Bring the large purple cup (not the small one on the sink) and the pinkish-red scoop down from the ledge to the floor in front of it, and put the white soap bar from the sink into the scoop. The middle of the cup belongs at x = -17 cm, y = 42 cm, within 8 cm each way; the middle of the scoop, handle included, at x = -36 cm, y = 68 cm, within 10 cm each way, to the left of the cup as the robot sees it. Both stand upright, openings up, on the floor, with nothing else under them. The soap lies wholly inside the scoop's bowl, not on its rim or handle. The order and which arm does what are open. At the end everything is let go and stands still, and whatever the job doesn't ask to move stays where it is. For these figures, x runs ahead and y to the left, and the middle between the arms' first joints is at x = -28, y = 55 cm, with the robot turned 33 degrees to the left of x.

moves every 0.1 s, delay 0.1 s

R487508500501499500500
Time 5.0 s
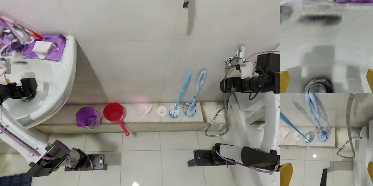C563 R604664341500589546600497505095 L384632336494555583600503505094

R474516501501498501500
R464522501502498502500
R474512502504500502500
R476510504506502501493
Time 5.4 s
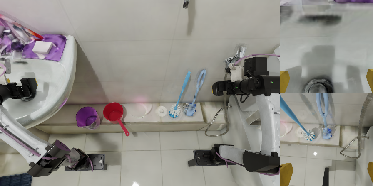C563 R596671340497590544599498511095 L384632336494555583600503505094

R473511506506502501493
R465517505505500502500
R475512505505502502500
R476511506506503502500
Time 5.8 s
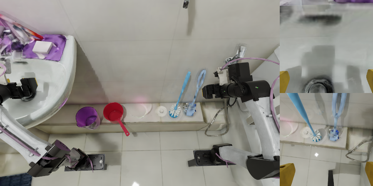C563 R586677340495589545599499514089 L384632336494555583600503505094

R473511506507503502500
R466515505506501502500
R475511506505502502500
R475511507506503503492
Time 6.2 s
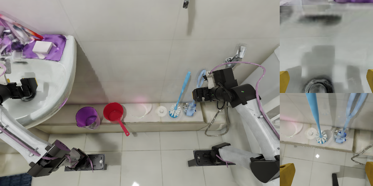C563 R576683341493588547599499517089 L384632336494555583600503505094

R472513508506502503492
R465519506505501502500
R473513507504502502500
R473514509505502502500
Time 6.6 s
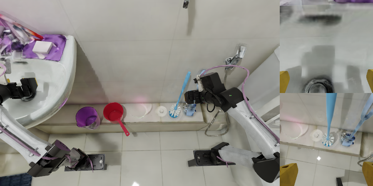C563 R566688341490587549598500519081 L384632336494555583600503505094

R471516509505502502500
R464521507505501502500
R473516507504501502500
R473515508504502503493
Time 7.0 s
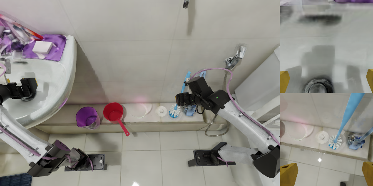C563 R556695341488586550598501522081 L384632336494555583600503505094

R471515509505502503493
R463520507505500503500
R471517506504501502500
R472515507505501502500
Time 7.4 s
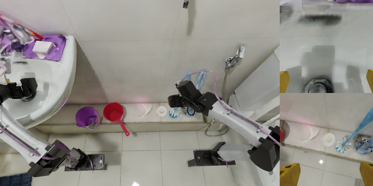C563 R546701342486585551597502524075 L384632336494555583600503505094

R469514508505501503500
R463520507505500503500
R471517505504501502500
R472517505504501502492
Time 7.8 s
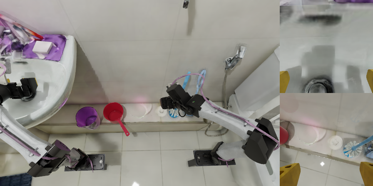C563 R536707343483583553596502526075 L384632336494555583600503505094

R469515506505501503492
R463520506505500503500
R470515506504501503500
R469512507505501503500
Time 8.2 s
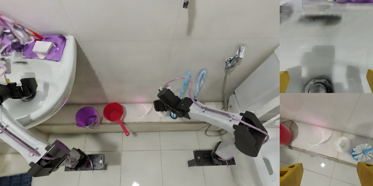C563 R527715343482583553596502529068 L384632336494555583600503505094

R465510509506501504500
R458513509506500505500
R465509508505500504500
R466508508506500505493
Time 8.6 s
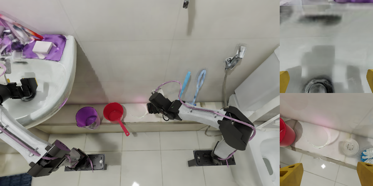C563 R518722344480582554595503531068 L384632336494555583600503505094

R463507509506500505493
R456512509506499505500
R465510507505500504500
R466510507505500504495
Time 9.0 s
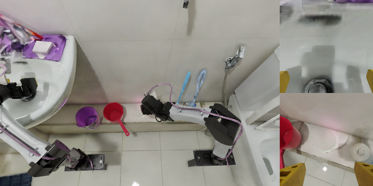C563 R509727345478580555594504533061 L384632336494555583600503505094

R464510507505500504495
R457514508506500504500
R466512505505500503500
R467513504504500503500
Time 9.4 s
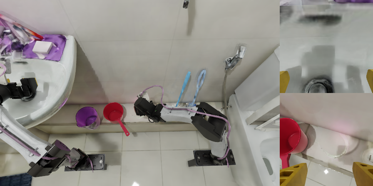C563 R497733346474578557593505536057 L384632336494555583600503505094

R465513506505500503500
R458516507505499504500
R467514504504500503500
R469515503504499503493
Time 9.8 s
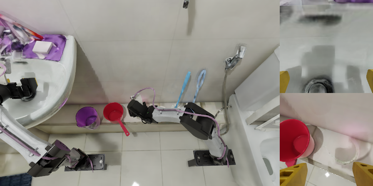C563 R488738347472577558592505538057 L384632336494555583600503505094

R466515504504500503493
R461516506505499503500
R468515503504499502500
R474514501503500502500
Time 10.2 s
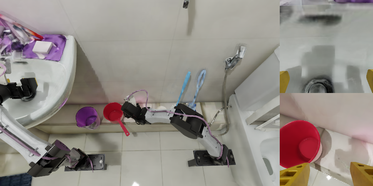C563 R477745348469575559591506540051 L384632336494555583600503505094

R477511502503500501500
R478509504504500502500
R481510502503500501500
R486510501
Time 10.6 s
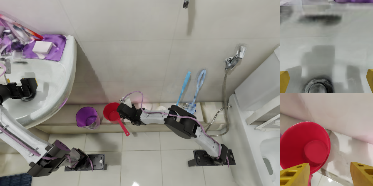C563 R470749348467573559591507542051 L384632336494555583600503505094

R487508501
R489507500
R490507500502500499500
R491509499
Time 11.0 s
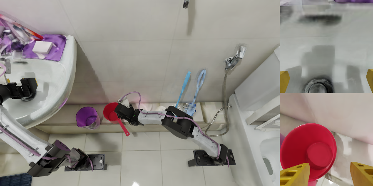C563 R466750349465572560590508543051 L384632336494555583600503505094

R493511499
R495509499
R498508498
R499506499
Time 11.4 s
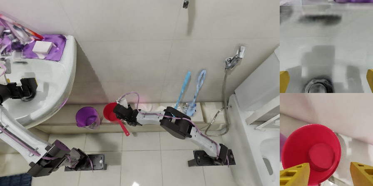C563 R464751349465572560590509543051 L384632336494555583600503505094

R499505499
R499505499
R499505499
R500505498
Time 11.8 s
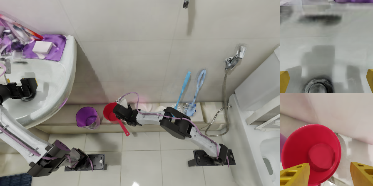C563 R463751349465572560590508543051 L384632336494555583600503505094

R501504499
hold
hold
hold
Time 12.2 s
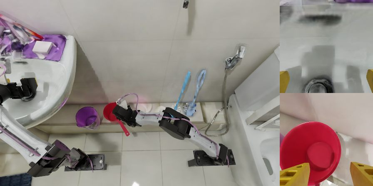C563 R464753348466572561590506543051 L384632336494555583600503505094

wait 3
R500510509498500500500
R500521517496499498500
R500532523493499497500
R503540527492498495500
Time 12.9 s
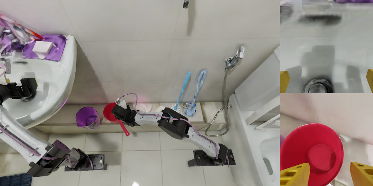C563 R462754350466572561590507543051 L384632336494555583600503505094

R506531519493498496500
R502527512494498497500
R497524507495497498500
R491523507497497500500
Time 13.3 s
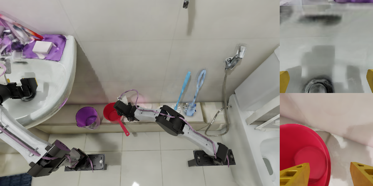C563 R463766359470576557591506541051 L384632336494555583600503505094

R493525507497497499500
R498520503497497498500
R501511502497498499500
R503504501498499499460
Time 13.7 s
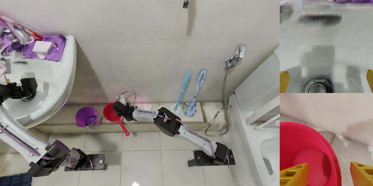C563 R460773360469577556590506542051 L384632336494555583600503505094

R502499502499499500460
R501499502499499500469
R501499502499499500489
R502500502499499500492
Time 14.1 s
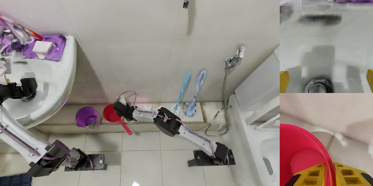C563 R460773360469577555590506543009 L384632336494555583600503505094

R502500502499499500493
R502500501500499499493
R502490501
R503481501
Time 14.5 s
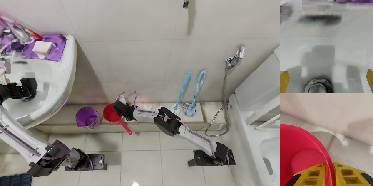C563 R460773360468578554590507544008 L384632336494555583600503505094

R503473501
R502466501
R500468501
R497472501
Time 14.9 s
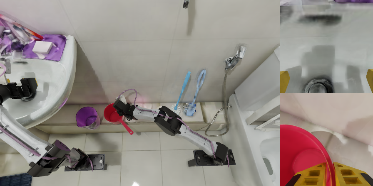C563 R462772359470579553590505544008 L384632336494555583600503505094

R494473503501501504493
R492473503502501504493
R492473503502501504493
R492473503502501505493
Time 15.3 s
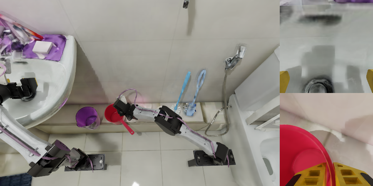C563 R463771359471580552590504544008 L384632336494555583600503505094

R491475504502501505493
R491478504502501505493
R492486503502501504493
R495494502501501503493
